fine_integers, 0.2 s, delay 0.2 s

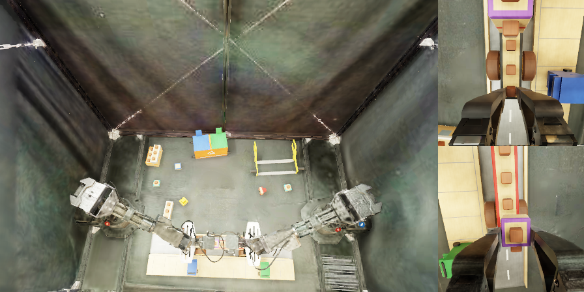R -118 -97 129, 10 24 -97, 100 -1 10, 31. L -124 123 73, 1 -18 -98, -100 -1 -1, 13. Camera -224 7 1240, 44 1 -90, 3 -100 0
-11779,-9746,12879,-21280,-21411,-3669,3080,-12377,12318,7293,21381,-21268,2051,1319

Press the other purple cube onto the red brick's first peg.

-12559,-11058,12405,-21177,-21688,-3519,0,-12546,12621,6796,21360,-21526,1922,0
